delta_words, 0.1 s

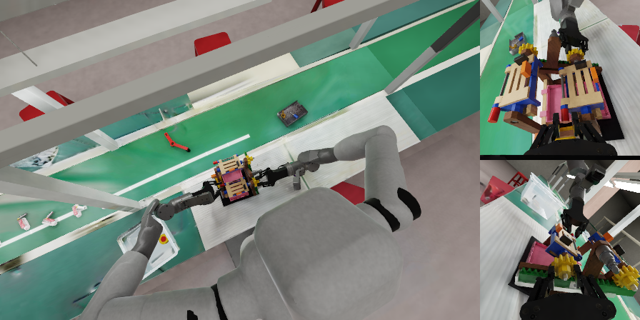R 86 932 185, -94 0 -33, -23 -70 67, 29. L -83 913 159, 77 45 44, 32 32 -89, 19. Camera 1014, 0 96 29, 100 0 0

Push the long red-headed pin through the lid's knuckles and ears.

R right 0 tipaway 0 close 1 L right 0 open 7
